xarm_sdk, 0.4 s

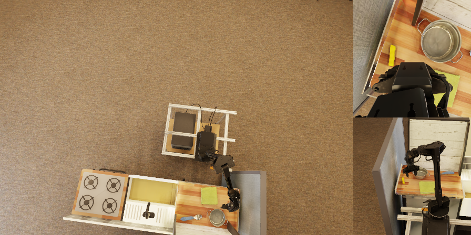R 290 160 67, 23 0 -97, 37 -93 8, 38. Camera 139 -169 1438, -25 -3 -97, -14 99 0
arm.set_servo_cartesian([289.8, 160.3, 67.3, 175.0, -12.0, 22.5])
arm.set_gripper_position(584)

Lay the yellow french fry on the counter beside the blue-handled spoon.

arm.set_servo_cartesian([289.1, 189.5, 52.2, 177.7, -13.8, 18.8])
arm.set_gripper_position(561)
